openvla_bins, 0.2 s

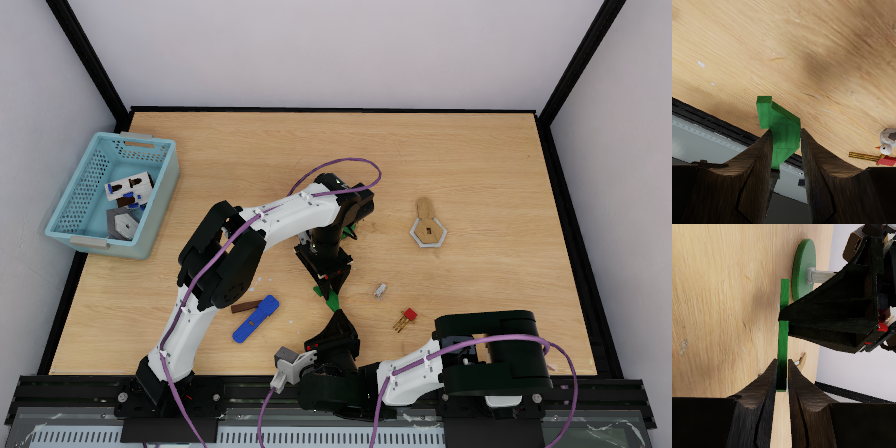R 1 186 927, -35 -60 72, 3 -78 -63, 8. L -15 139 968, -13 69 71, 81 -35 48, 21. Camera 963, 1 -50 -87

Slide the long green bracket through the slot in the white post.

128 128 128 128 128 128 0 128 128 128 128 128 128 97
